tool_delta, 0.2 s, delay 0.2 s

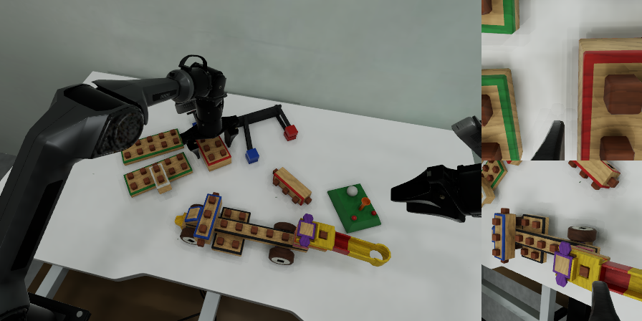R 262 418 219, -59 76 27, 78 62 -8, 41. L -74 611 469, 0 100 -1, 90 1 43, 77. Camera 643, 0 82 57, 100 0 0

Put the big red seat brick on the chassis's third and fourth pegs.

R500500500500500500501 L501501505499501500501
